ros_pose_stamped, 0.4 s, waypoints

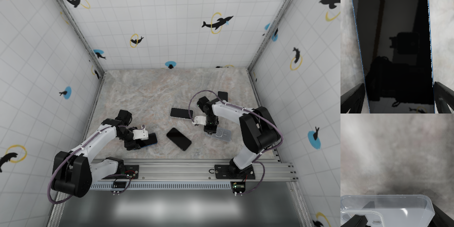R 240 -209 20, -4 -15 -99, 97 -25 0, 51. L 158 217 37, 1 -31 -95, -98 -19 6, 72. Camera -120 2 852, 49 3 -87, 0 -100 -4
right_pose: {position: {x: 0.2397, y: -0.2089, z: 0.0201}, orientation: {x: 0.789, y: 0.609, z: -0.065, w: 0.048}}
right_gripper: {position: 0.0515}
left_pose: {position: {x: 0.1584, y: 0.2175, z: 0.0374}, orientation: {x: 0.766, y: -0.624, z: 0.102, w: 0.120}}
left_gripper: {position: 0.0724}

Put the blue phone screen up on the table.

right_pose: {position: {x: 0.2272, y: -0.2116, z: 0.0174}, orientation: {x: 0.783, y: 0.613, z: -0.099, w: 0.034}}
right_gripper: {position: 0.0111}
left_pose: {position: {x: 0.1598, y: 0.2219, z: 0.0123}, orientation: {x: 0.758, y: -0.636, z: 0.100, w: 0.102}}
left_gripper: {position: 0.0546}
